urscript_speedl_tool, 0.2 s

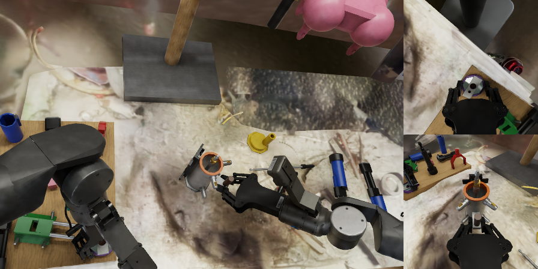R 237 648 234, -74 50 44, 50 -1 86, 18. L 1 667 101, 17 97 -19, -74 0 -67, 51. Camera 707, 25 85 46, 96 -28 0

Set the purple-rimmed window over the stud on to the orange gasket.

speedl(in_tool([0.000, 0.000, 0.000, 0.00, 0.00, 0.00]), a=5) # right
rq_move(255) # right
speedl(in_tool([0.006, 0.000, -0.021, 0.00, 0.00, 0.00]), a=5) # left
rq_move(220) # left
